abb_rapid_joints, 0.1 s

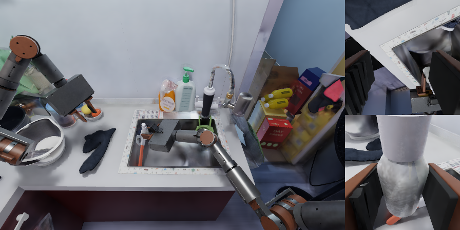R joints -71 102 78 -76 50 48 -60, 623 120 327, 37 86 -35, 92 -39 0, 31. L joints -137 -64 111 -97 -67 118 -115, 626 345 441, -9 -33 -94, 88 -47 8, 45. Torso joints 542. Base. Camera 151 -2 905, 71 1 -70, 0 -100 -1
T_ROB_R: MoveAbsJ [-70.7,101.7,78.2,-75.8,49.7,47.8,-60.5], vmax, fine, tool0;
T_ROB_R: g_MoveTo 31.5;
T_ROB_L: MoveAbsJ [-136.5,-63.9,110.6,-97.4,-67.2,118.1,-114.9], vmax, fine, tool0;
T_ROB_L: g_MoveTo 45.4;
Set_torso [542.0];
Set_base [0.0,0.0,0.0];

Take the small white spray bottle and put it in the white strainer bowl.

T_ROB_R: MoveAbsJ [-64.2,104.0,73.2,-65.1,51.0,41.3,-59.9], vmax, fine, tool0;
T_ROB_R: g_MoveTo 21.0;
T_ROB_L: MoveAbsJ [-138.4,-67.6,112.3,-94.2,-66.9,116.8,-120.2], vmax, fine, tool0;
T_ROB_L: g_MoveTo 44.2;
